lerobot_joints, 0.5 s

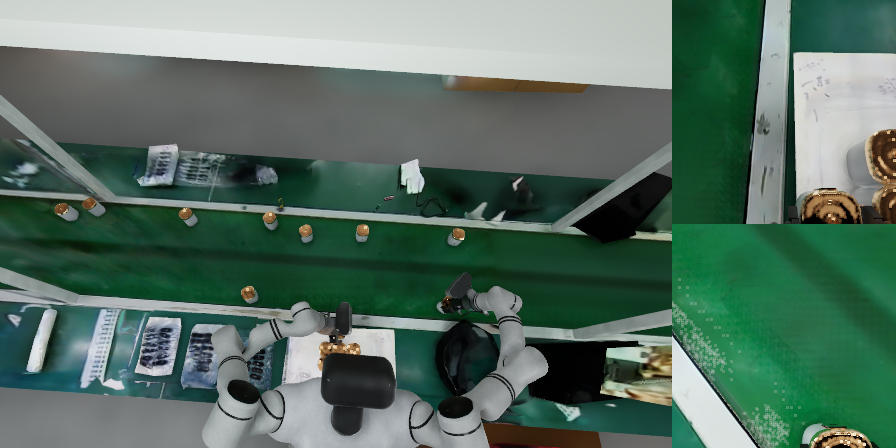R joints 30 79 -119 -40 -90 -60 110, 366 -389 71, 16 20 -97, 77 -64 0, 49. L joints -31 -111 131 93 135 74 -152, 232 19 81, 1 -34 -94, -100 -4 0, 58. Camera 67 44 1385, 41 1 -91, 7 -100 2
{"right_j1.pos": 30.2, "right_j2.pos": 79.0, "right_j3.pos": -118.9, "right_j4.pos": -40.5, "right_j5.pos": -89.9, "right_j6.pos": -60.0, "right_j7.pos": 110.3, "right_grip.pos": 76, "left_j1.pos": -31.5, "left_j2.pos": -110.7, "left_j3.pos": 130.8, "left_j4.pos": 92.6, "left_j5.pos": 134.7, "left_j6.pos": 73.5, "left_j7.pos": -151.9, "left_grip.pos": 90}

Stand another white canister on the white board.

{"right_j1.pos": 25.7, "right_j2.pos": 72.6, "right_j3.pos": -123.5, "right_j4.pos": -72.4, "right_j5.pos": -97.0, "right_j6.pos": -60.6, "right_j7.pos": 129.9, "right_grip.pos": 57, "left_j1.pos": -27.1, "left_j2.pos": -98.4, "left_j3.pos": 123.5, "left_j4.pos": 103.4, "left_j5.pos": 126.0, "left_j6.pos": 79.0, "left_j7.pos": -149.3, "left_grip.pos": 89}
